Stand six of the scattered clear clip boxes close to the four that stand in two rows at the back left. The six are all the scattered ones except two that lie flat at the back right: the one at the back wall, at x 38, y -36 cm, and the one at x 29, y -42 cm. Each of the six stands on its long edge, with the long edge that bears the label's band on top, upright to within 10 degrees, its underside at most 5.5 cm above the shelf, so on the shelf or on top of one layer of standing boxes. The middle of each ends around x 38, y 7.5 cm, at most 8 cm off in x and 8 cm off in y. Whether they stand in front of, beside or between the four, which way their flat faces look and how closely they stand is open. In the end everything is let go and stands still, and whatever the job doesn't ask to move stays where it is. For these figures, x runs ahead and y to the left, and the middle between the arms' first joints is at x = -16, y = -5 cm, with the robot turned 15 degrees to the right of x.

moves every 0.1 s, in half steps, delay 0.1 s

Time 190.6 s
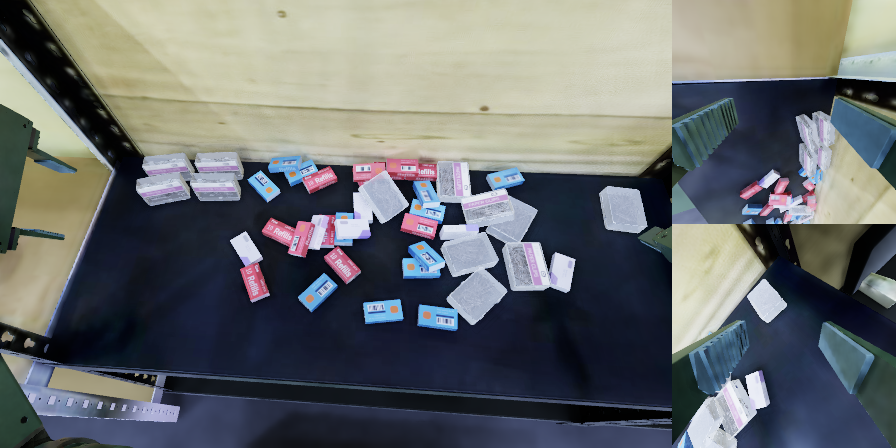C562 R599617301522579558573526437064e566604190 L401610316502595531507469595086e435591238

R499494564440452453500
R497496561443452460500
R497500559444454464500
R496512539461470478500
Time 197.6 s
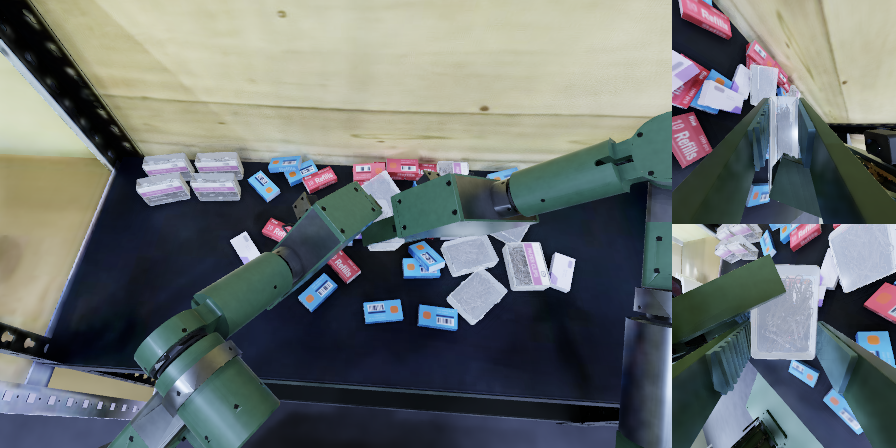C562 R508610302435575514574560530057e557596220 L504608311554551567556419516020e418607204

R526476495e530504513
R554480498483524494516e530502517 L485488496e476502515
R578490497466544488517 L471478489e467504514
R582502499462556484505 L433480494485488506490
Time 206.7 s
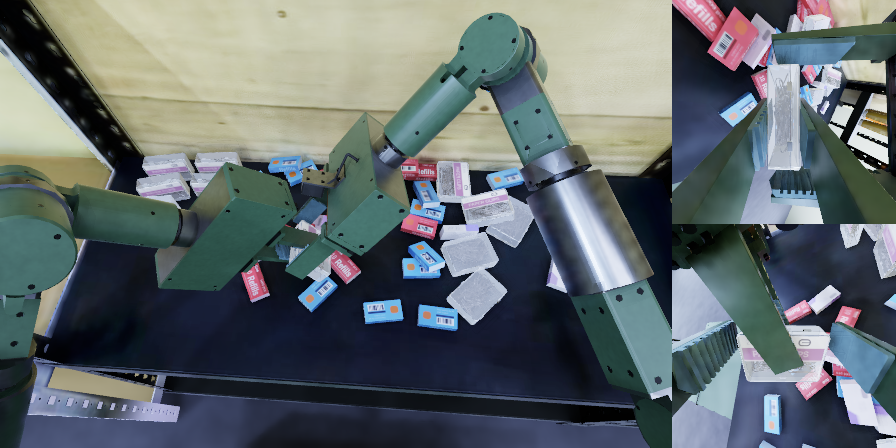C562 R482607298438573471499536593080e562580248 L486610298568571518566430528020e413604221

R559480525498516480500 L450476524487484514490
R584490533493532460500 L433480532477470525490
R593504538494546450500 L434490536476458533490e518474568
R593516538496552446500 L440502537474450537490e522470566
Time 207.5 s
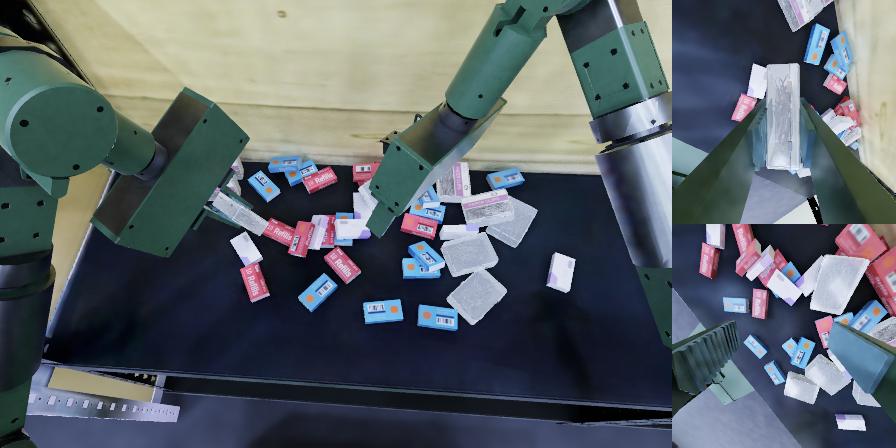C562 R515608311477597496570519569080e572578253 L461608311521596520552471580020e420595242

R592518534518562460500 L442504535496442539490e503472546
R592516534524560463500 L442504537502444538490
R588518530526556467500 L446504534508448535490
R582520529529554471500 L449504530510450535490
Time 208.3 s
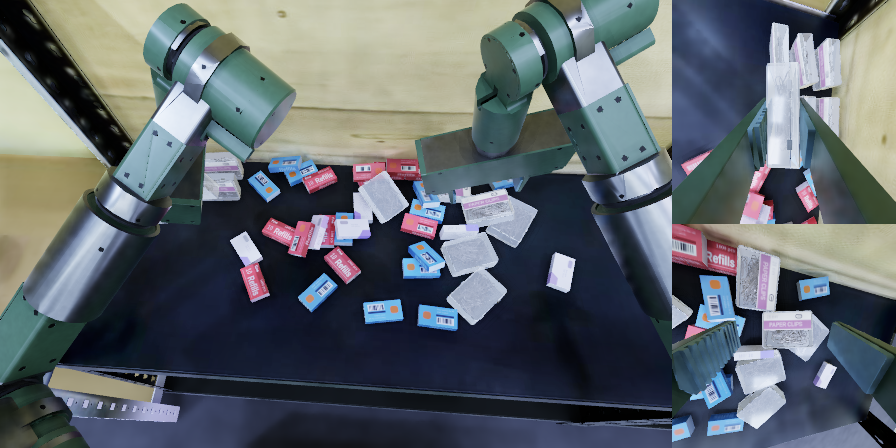C562 R546616322527594523596472503080e577583249 L442612323465592520499479598020e425587252

hold
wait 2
R508516499490500499500 L500518502488496503490
R514534498478500499500 L499536506477494507490
R516544500480500500500 L501548508475494509490
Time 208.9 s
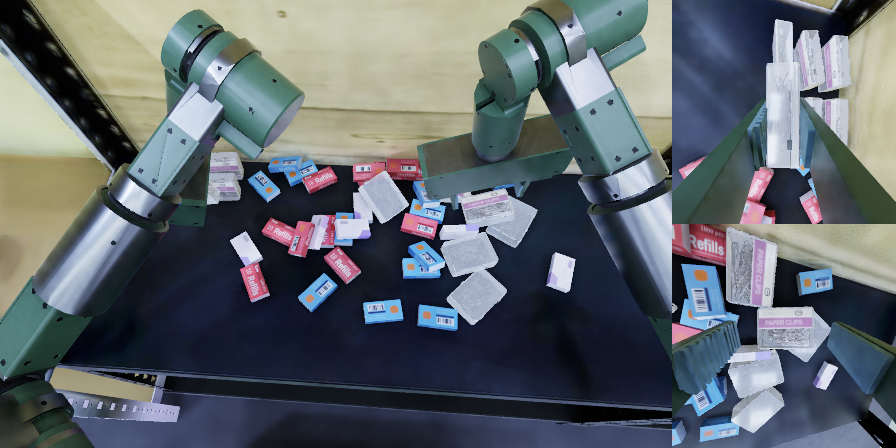C562 R548619322527595518596472505080e577583249 L442615323462592513498485599020e426586253

R515546504490498501500 L501558508477494509490
R512540503 L500546504487498506490
R510532501 L500532502494500503490
R504516502498500498460 L500516500498498500514e491498507
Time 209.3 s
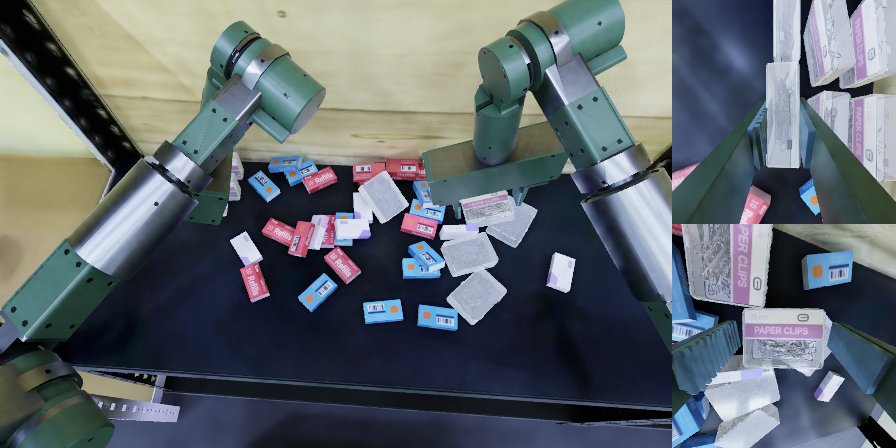C562 R550628323526596511596473507080e577582250 L442626324458591499495499600021e429581257

R502506500498500498460 L500504500500498500513e489498507
R500500500500500500460 L498498502500500500508
R500500500500500500460
R500500500500500500460
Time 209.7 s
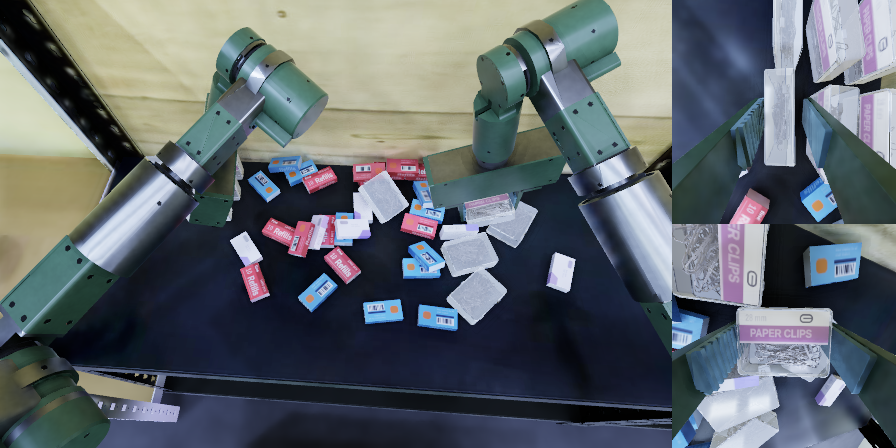C562 R551629323527596510596472508066e578582249 L442627324458591499495499600034e428581258

hold
R498482498504500502490 L500484500504502498500
R496462498506500501490 L500468500506502497500
R471444491502486514490 L509450493507512489506
R450434482497474525490 L518438486508522479506
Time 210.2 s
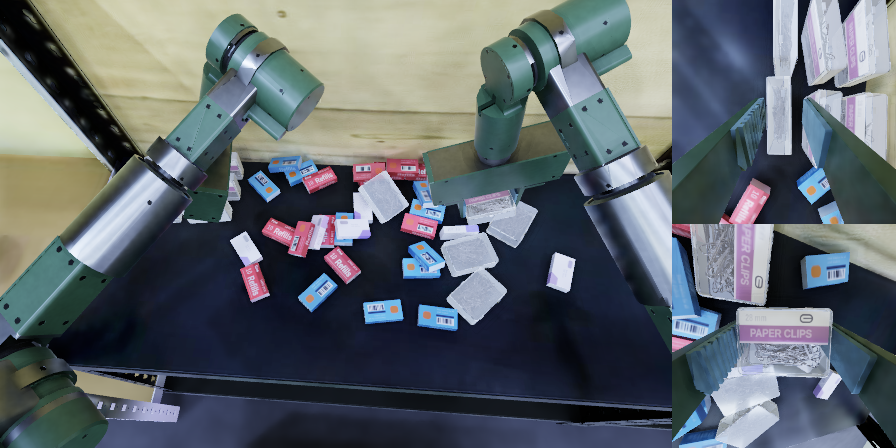C562 R547622321522597513596476512067e578582249 L443620324462592504499495600037e426582257

R431454474490462537490 L531452470502534468500
R418482469485452544490 L542472459495546460500
R414490466487450548490 L545478457497550460500
R413490464490450550490 L546478459501550460500e459528477
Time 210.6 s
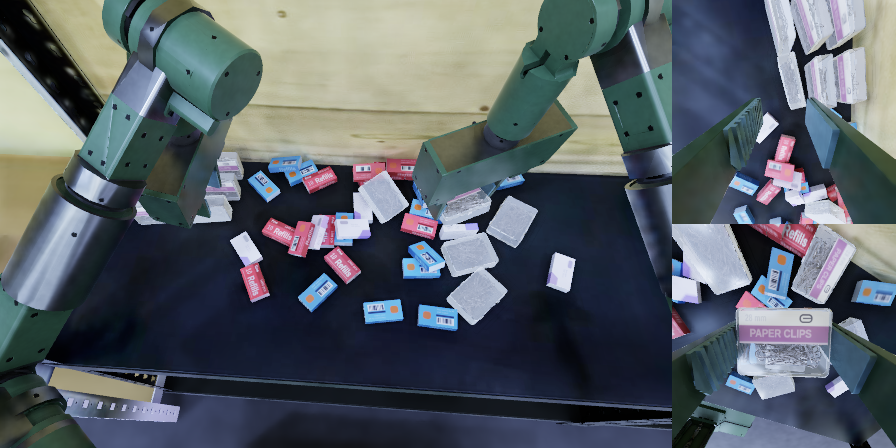C562 R531615315488599506589508545067e578583248 L452611317491599512530491595039e421588252

R413490464496452551490 L545476457505552459500e453528475
R414488466500454550490 L543476457510552463500
R413490464504456552490 L543478457514550464500
R414488466508458555490 L543476457518548462500
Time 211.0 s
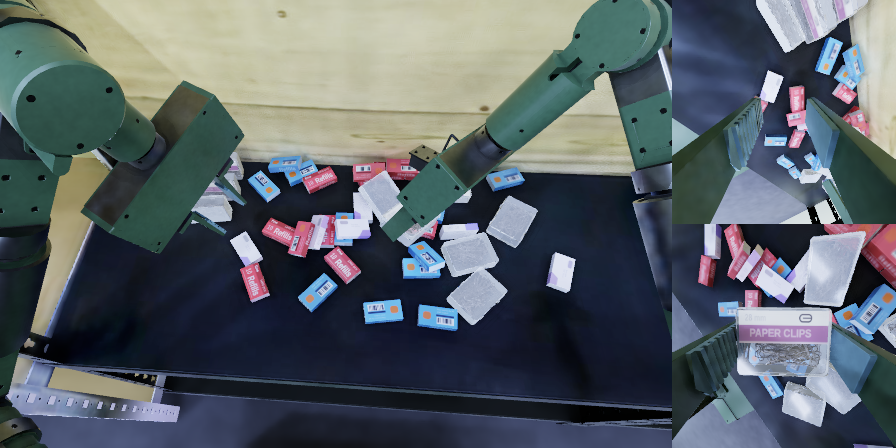C562 R515613309455589496563534570067e577586244 L461606308521597515556475579039e414593246

R413488464513460557490 L546474459524546461500
R414488466517462556490 L543476457526544465500e446530448
R419488465518468554490 L540478459526540467500e448526448
R422488467518474552490 L536480464527536469500
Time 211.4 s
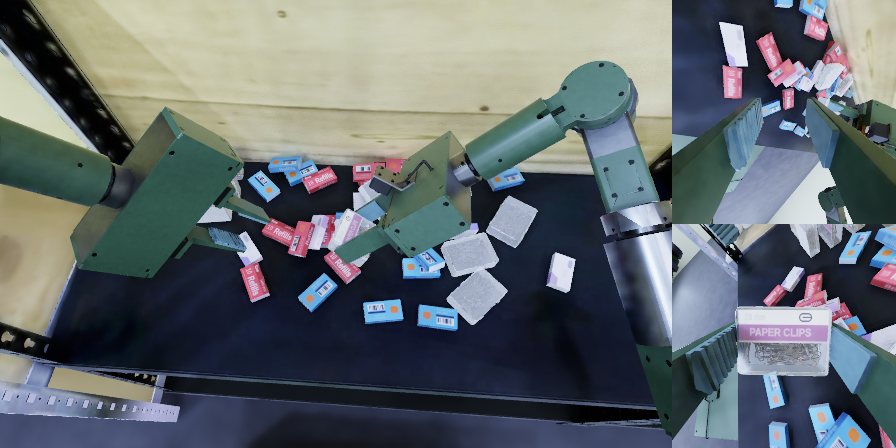C562 R494610301422561485516542590067e573592236 L471600298556581518569442544039e405600235

R445492476514482537490 L525488473520524480500
R462494484509490525490 L516492482515514486500
R483498494503496512490 L507496491507506493500
R496498498
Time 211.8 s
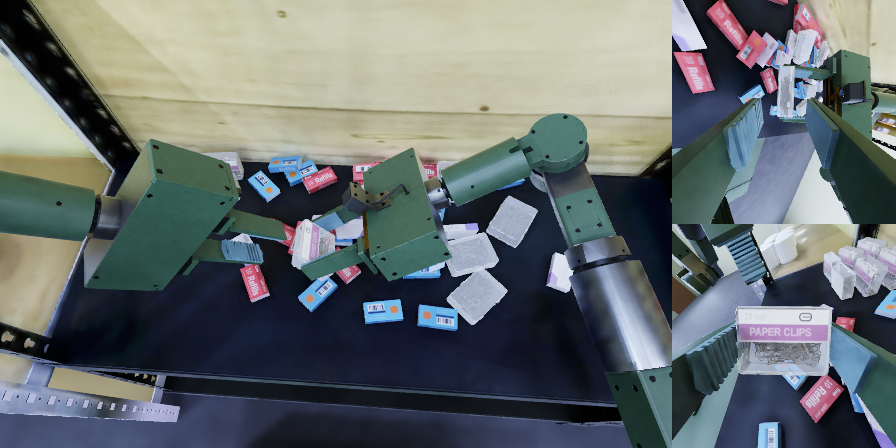C562 R485609297413546482499536593067e569594232 L476598294567571519566430529039e400603228

hold
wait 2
L513514505
L525526509
L536538512
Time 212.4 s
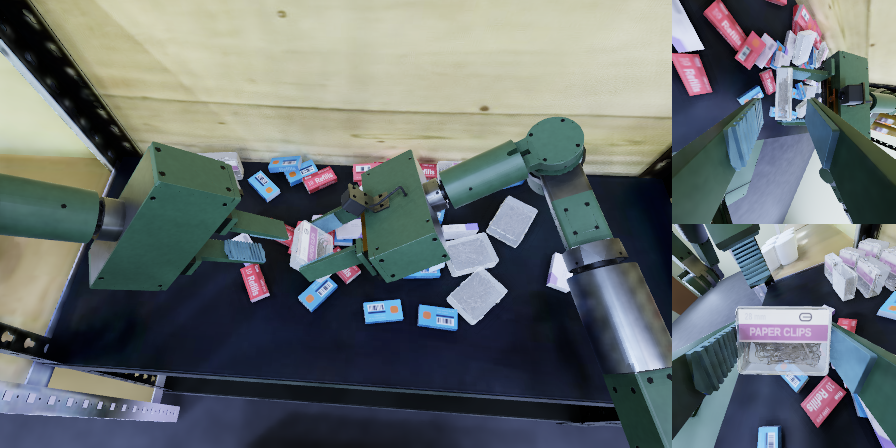C562 R485609297413546482499536593067e569594232 L477599295568571520565430528039e400604226

L544546515
L538542514498502500500
L531534510
L517518506500500500460
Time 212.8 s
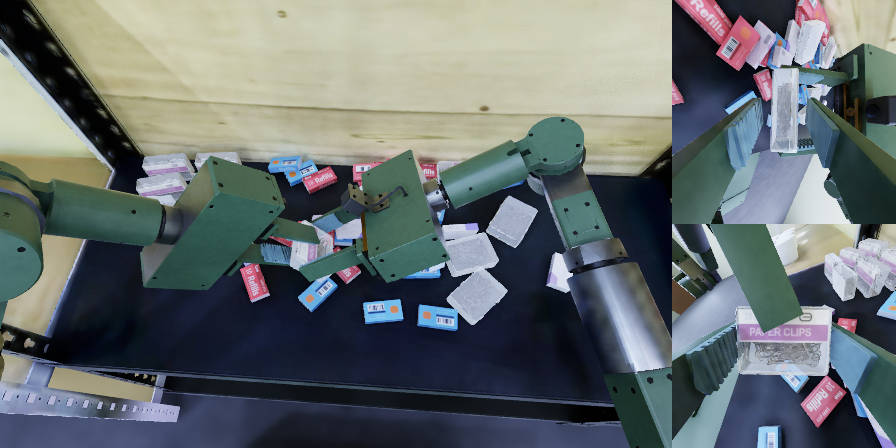C562 R485609297413546482499536593067e569594232 L485608298568571519566430529039e403604225

L504504502500500500460
L500500500500500500477
L500500500498500500480
L500500500498500500480
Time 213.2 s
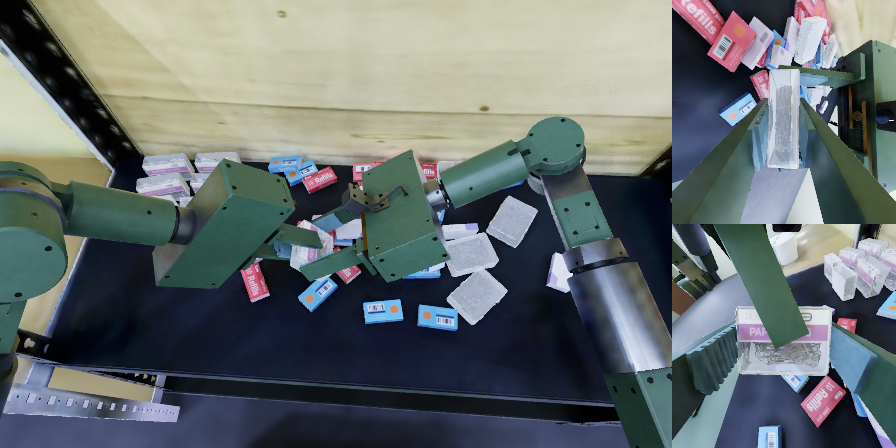C562 R485609297413546482499536593067e569594232 L486609298568571519566430528021e404604225

L500500500500498500480
R500500500500500502514
R500500500500500502514
R517492504500500500509 L484488504
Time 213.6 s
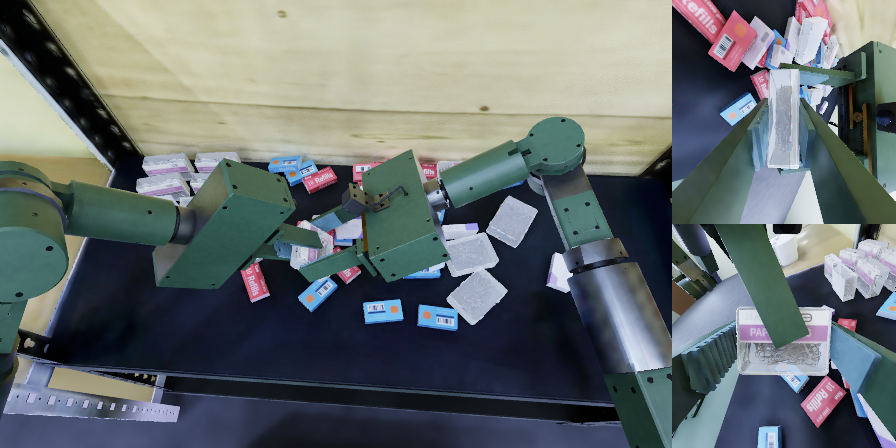C562 R485609297413545482499536593080e570593232 L486609298568571519566430529020e404604226

R533486508 L471476507
R552492532494512483483 L442478517489486513490
R566500553488524465484 L418482522477470525490
R564508565489534459494 L412492522476460533490
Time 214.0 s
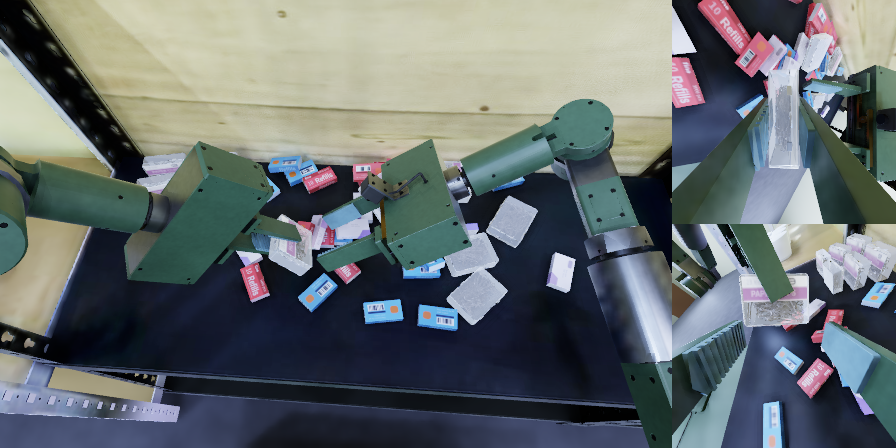C562 R495607303417555486512541591065e573592235 L474606301559579518568440543020e404602231

R560516570491542455500 L412502522474452539490
R556520570491546457500 L412506520478446539490e535480540
R557520572495548458500 L412504520482444540490e530480537
R554518568498548466500 L413506518488444540490
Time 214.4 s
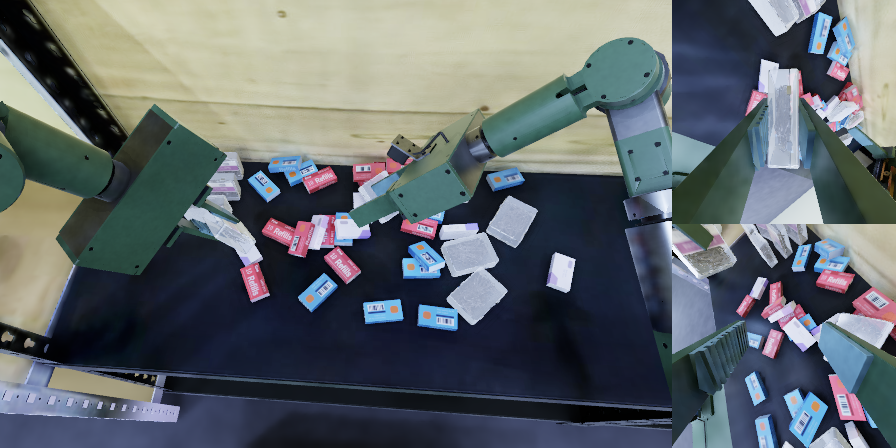C562 R506611316435576504549538578064e577589240 L457607305529594520559466574020e408598239

R551518561501546472500 L414504520494444539490
R535524540502532480500 L412506518499442540490
R519528524503518490500 L413504518503442540490
R509518511502508496500 L417506518508446537490
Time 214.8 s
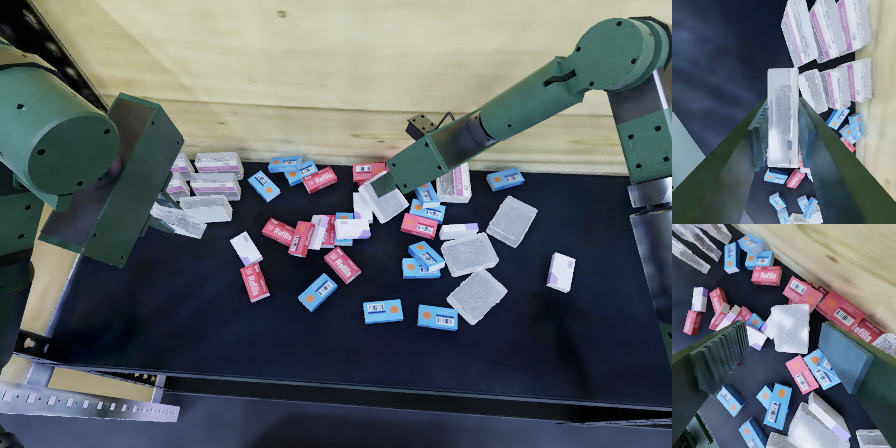C562 R515615327454586521576526560064e577588242 L438609309491597520528483595020e410595245

R502506502 L421506517512450535490
L447514510509466523490
L470522505506482513490e510510481
L488516503503494506490e514508482
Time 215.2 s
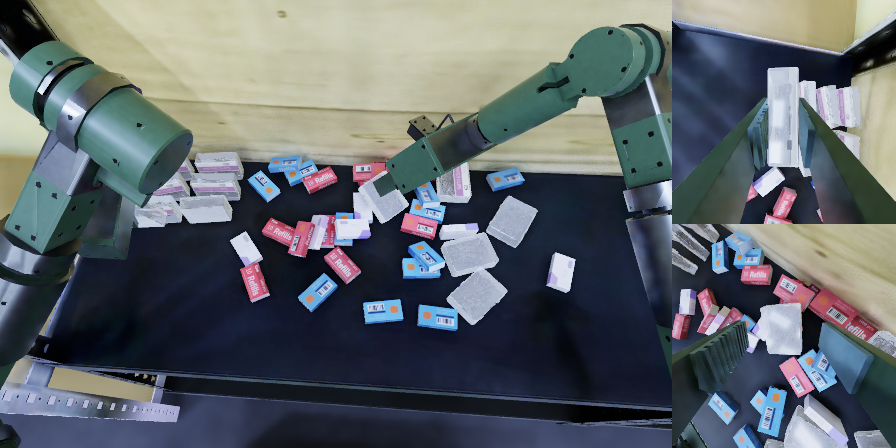C562 R516616328456587522577524559064e577588242 L424611312464591520501479598020e410594246

L500504500
hold
hold
R494506499505500491500 L498510502494498503490
R490510497510500485500 L498520504488498503490
